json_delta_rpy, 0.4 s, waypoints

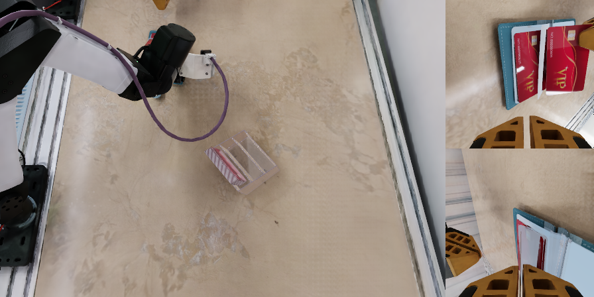R 294 68 53, 11 85 -52, -9 -51 -85, 0. L 258 188 70, -5 -65 -76, -12 -75 65, 0. Camera 382 -537 753, 2 44 -90, 100 -3 1

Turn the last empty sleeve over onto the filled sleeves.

{"right": {"position": {"x": 1.3, "y": 5.0, "z": -7.5}, "rotation": {"roll": 0.4, "pitch": 0.1, "yaw": 0.5}}, "left": {"position": {"x": -9.3, "y": -3.7, "z": -8.0}, "rotation": {"roll": -0.5, "pitch": 2.5, "yaw": -0.5}}}
